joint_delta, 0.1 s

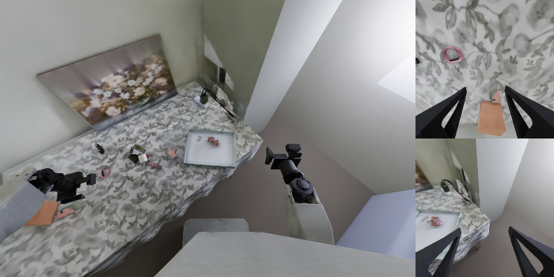R joints 30 -4 -4 125 -4 -27 0, 449 -259 220, 93 -2 -36, -2 -100 2, 89. L joints -51 64 25 -98 -18 15 63, 293 642 118, 2 5 -100, -95 -32 -4, 74. Torso joints -213. Base. Head 0 60. Camera 161 60 825, 50 0 -87, 0 -100 0

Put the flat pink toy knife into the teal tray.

L483455542564462453516501 B500500501
